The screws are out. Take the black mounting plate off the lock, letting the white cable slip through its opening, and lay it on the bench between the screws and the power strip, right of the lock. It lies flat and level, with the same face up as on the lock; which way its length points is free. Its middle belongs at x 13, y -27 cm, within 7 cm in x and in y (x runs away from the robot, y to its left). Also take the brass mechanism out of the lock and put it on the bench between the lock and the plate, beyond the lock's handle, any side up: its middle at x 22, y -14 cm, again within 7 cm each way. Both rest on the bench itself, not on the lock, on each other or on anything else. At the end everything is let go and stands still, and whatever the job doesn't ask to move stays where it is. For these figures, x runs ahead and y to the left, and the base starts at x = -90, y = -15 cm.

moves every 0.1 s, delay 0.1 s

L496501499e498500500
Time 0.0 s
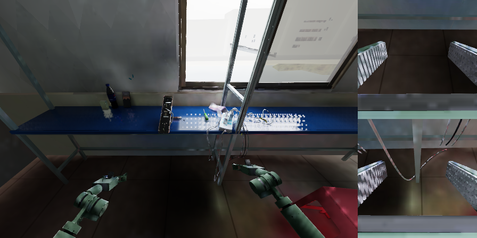C533 R606694391501570571600501498085e613642254 L393699378499566575600501501087e390645236 E500534

L486502497498498499500e493499501
L472504494496495499500e486498503
L458504492495493499500e479496504
L447503489493491498500e473494505
L438498487493489497500e468492506
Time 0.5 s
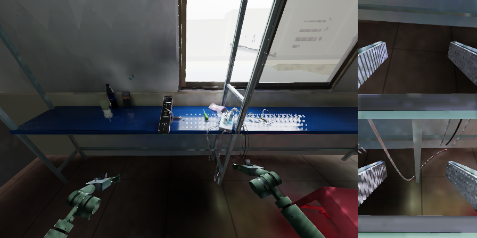C533 R606694391501570571600501498085e613642254 L379701374494571570600499510087e383643237 E500534

L432492485493488497500e464489506
L429485483492487496500e460485508
L428476482493486496500e457481509
L430466482494486495500e455477508
L435457481494486495500e455472509
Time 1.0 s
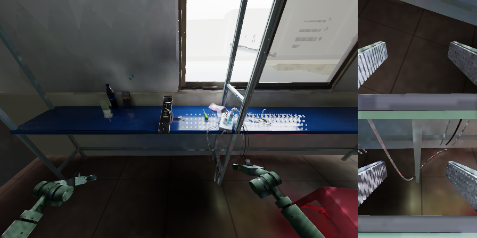C533 R606694391501570571600501498085e613642254 L342694364485581556594494534087e363635241 E500534

L441447481495487495500e455468508
L450438481497489494500e457464507
L460432480497490494500e459460506
L469427479497492495500e461457506
L478423478498494496500e465454505
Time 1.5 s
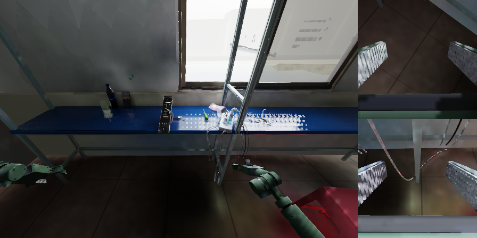C533 R606694391501570571600501498085e613642254 L316663352484588545583487555087e340617245 E500534

L487423477498496497500e469453504
L495424475497498498500e473452503
L501426472497499500500e477452502
L506430470497500501500e482453500
L509437469497501502500e486455499
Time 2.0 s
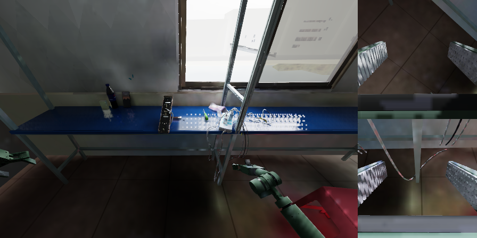C533 R606694391501570571600501498085e613642254 L313624337485591539579487560087e325592246 E500534

L510444469497502503500e489458497
L510451470496502504500e492462497
L509458472496502504500e495466498
L508465475497502504500e497472497
L507474480498501504500e498478497
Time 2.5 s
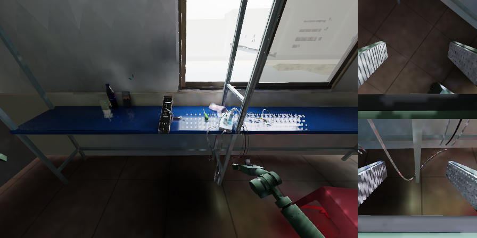C533 R606694391501570571600501498085e613642254 L318597321482593533582496558087e320572245 E500534

L505482485499501503500e499484497
L503490491e500491499
L501497497e500496501
hold
hold
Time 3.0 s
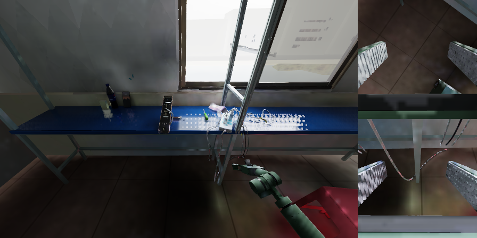C533 R606694391501570571600501498085e613642254 L320591315479593532582499557087e320566245 E500534

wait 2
B505498495
B509496490
B514494487
B517492484
B518492483
B518492482
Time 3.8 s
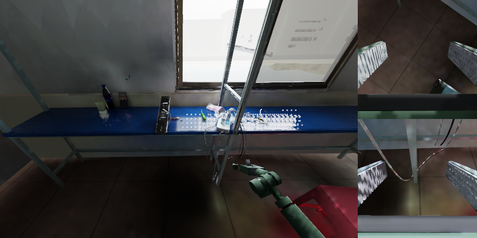C533 R607694391502570571600501497085e612642254 L320591320479593532583499556087e319566248 E500534

B518492482
B517492483
B517492483
B517492483
B518492483
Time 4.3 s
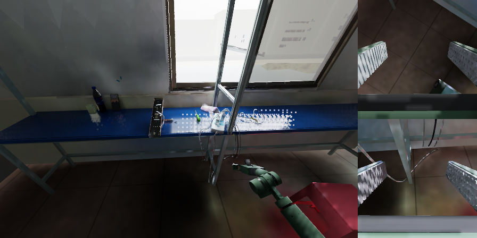C534 R607693392502570571600501497085e611642255 L320590321479593532583499555087e318566249 E500534

B518492482
B518492482
B518492482
B518491482
B517491482
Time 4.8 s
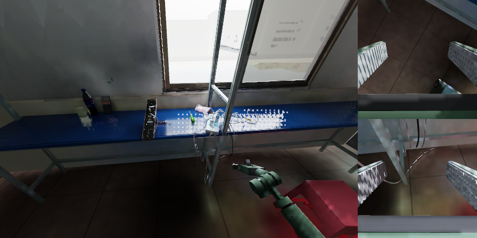C534 R607697385502570571600501496085e611645248 L320594315479593532583499555087e318569243 E500534

B517491483
B517492483
B518492483
B518492482
B518492482
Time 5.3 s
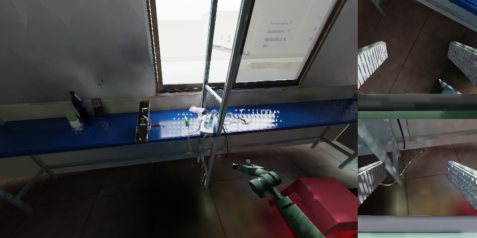C532 R605691393501570571600501498085e612640256 L319589317479593531582499557087e319564246 E500534

B518492482
B518492482
B518492482
B518492483
B517492483
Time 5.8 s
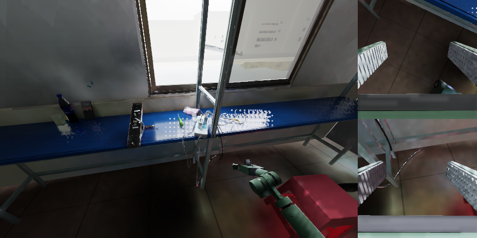C533 R608696391501570571600501498085e614644254 L322593316479593532583499556087e321568245 E500534

B517492482
B517492482
B518492482
B518492482
B518492482
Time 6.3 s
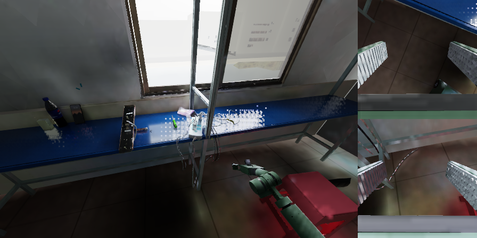C533 R611692392501570571600501497085e617640255 L325589319479593532583499556087e324564247 E500534

B518492483
B518492483
B518492483
B517492483
B517492482
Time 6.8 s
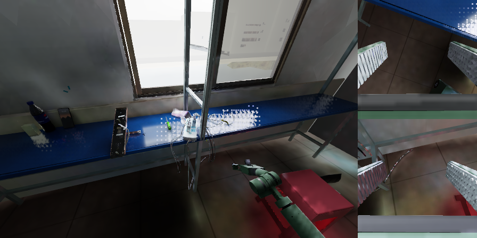C534 R608694393501570571600501499085e615642256 L322591316479593531582499557087e322566245 E500534

B517492482
B518492482
B518492482
B518492483
B518492483
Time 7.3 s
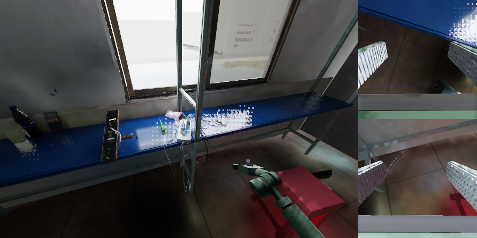C533 R606694390501570571600501497085e612643253 L320591316479593532583499556087e319567245 E500534

B518492483
B518492482
B518492482
B518492482
B517492482
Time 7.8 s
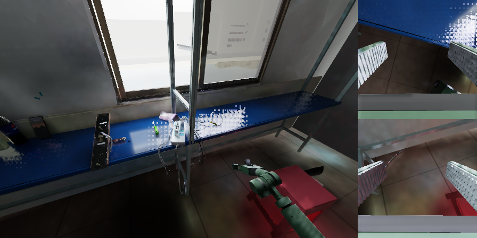C533 R607695389501570571600501497085e613643253 L321592317479593532583499556087e320568245 E500534

B517492482
B517492483
B518492483
B518492482
B518493482
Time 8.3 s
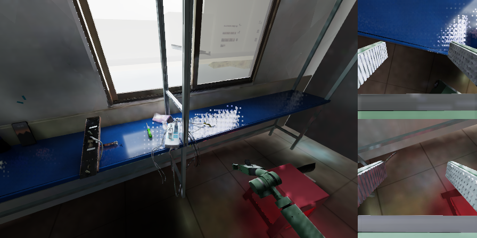C533 R608692390501570571600501498085e614640253 L322589316479593532583499556087e321564245 E500534

B518493482
B518493482
B518492483
B518492483
B518492483
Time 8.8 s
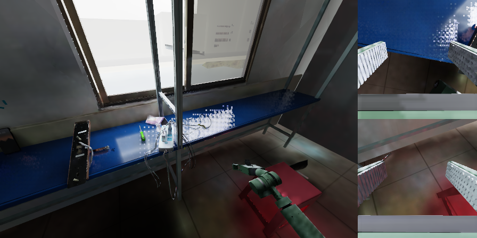C533 R608693390502570571600501497085e613642253 L321590317479593532583499556087e320566246 E500534

B518492482
B518492482
B517492482
B517492482
B517492482
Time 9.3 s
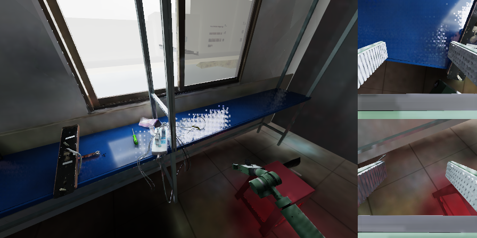C534 R607697389502570571600501497085e612645253 L321594317479593532583499556087e319569245 E500534

B518492483
B518492483
B518492483
B518493482
B518493482
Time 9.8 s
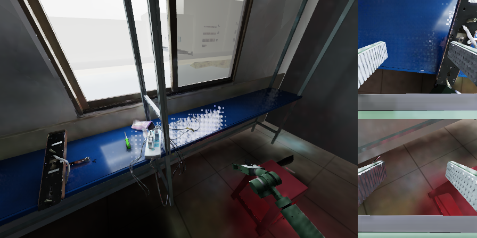C534 R609696388502570571600501497085e614644251 L322593316479593532583499556087e321569245 E500534

B518493482
B518492482
B518492482
B518492483
B518492483
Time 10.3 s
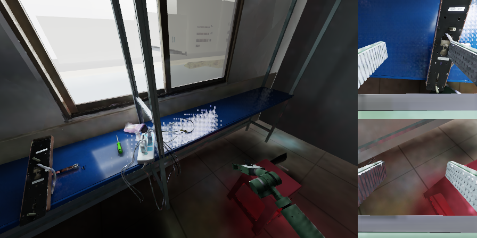C533 R607694390501570571600501498085e613643254 L321591317479593532583499556087e320567245 E500534

B518492483
B518492483
B518493482
B517493482
B517493482
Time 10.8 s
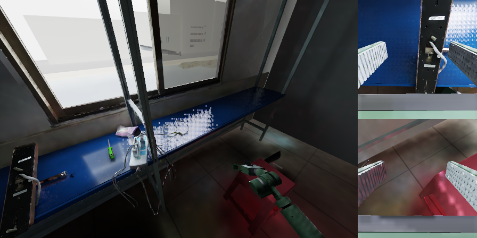C533 R608694389501570571600501497085e614642253 L322591316479593532583499556087e321566245 E500534

B517492482
B513494487
B509496492
B505498496
hold
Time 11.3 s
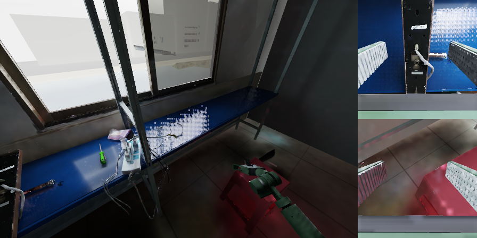C534 R606693390501570571600501498085e613641253 L321590315479593532582499557087e320565244 E501534

hold
hold
E730531
E730531
E688513
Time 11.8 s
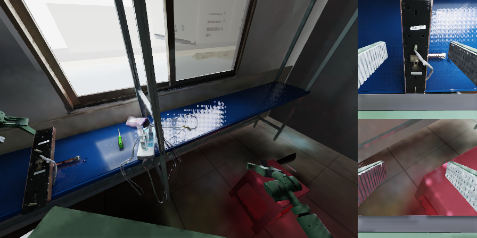C537 R632693373512570570599501483085e618641237 L338590343484593534590499543087e327565272 E512538

E618501
E546501
E508501
hold
hold
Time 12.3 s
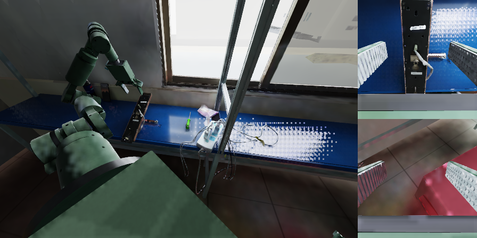C539 R685692267552570549568501427085e591640167 L431589419508593537598499480087e380566369 E546540

L501516505499501501500e500511500
L503552512e500542495
L500577511e498564486
L495565504e497553482
L496530499e498523490
L499506499
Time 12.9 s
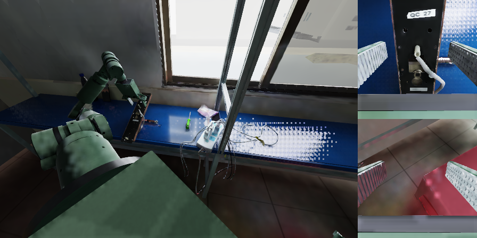C539 R685692267552570549568501427085e591640167 L431614424507593536598500480087e379584365 E546540

hold
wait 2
L500500500499501500460
L500500500499501500460
L500500500500500500460
L500500500500500500460
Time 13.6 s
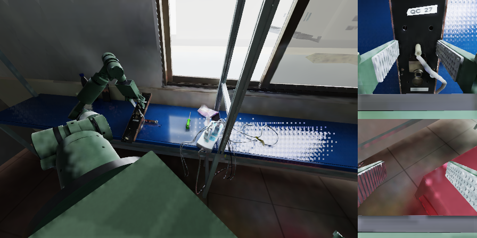C539 R685692267552570549568501427085e591640167 L431614423508593536598500479048e379585365 E546540

L500500500500500500463
L500500500500500500477
L500500500500500500493
L500500500500500500493
L500500500500500500493
L499493497
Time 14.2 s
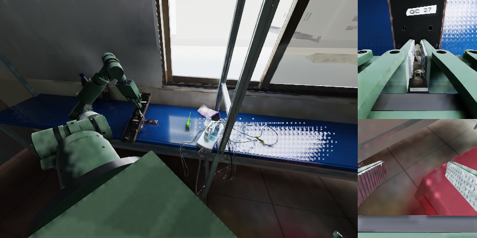C539 R685692267552570549568501427085e591640167 L431614423508593536598500479009e379585365 E546540

L499486494
L500483494
L500482494
L500484492
L501487491
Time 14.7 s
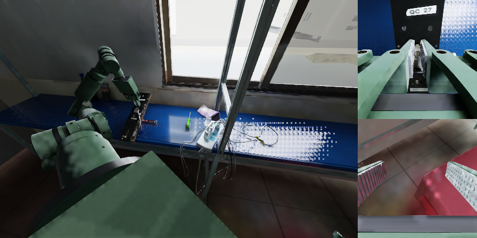C539 R685692267552570549568501427085e591640167 L431607420507593535598500479009e380581367 E546540

L503489491
L504490490
L503490489
L503490489
L504490489
